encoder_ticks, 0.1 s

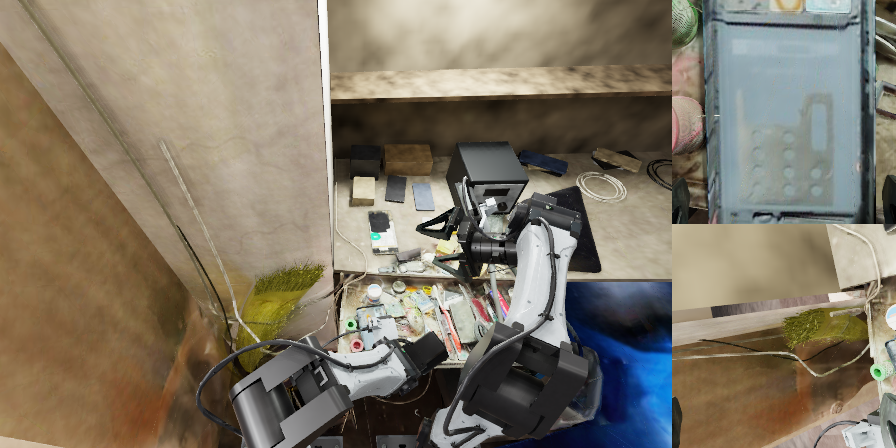R joints -28 95 93 -85 -61 0, 330 -152 256, 44 76 -49, -19 -45 -87, 98. L joints -61 91 40 -28 -25 -67, 195 -61 -11, 46 5 -89, 15 -99 2, 94. Camera -61 32 802, 64 1 -77, -1 -100 -2
1725,3126,3102,1076,1355,2045,98,1359,3078,2509,1726,1763,1288,94

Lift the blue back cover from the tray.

1725,3126,3102,1076,1355,2045,98,1358,3090,2504,1756,1761,1288,68
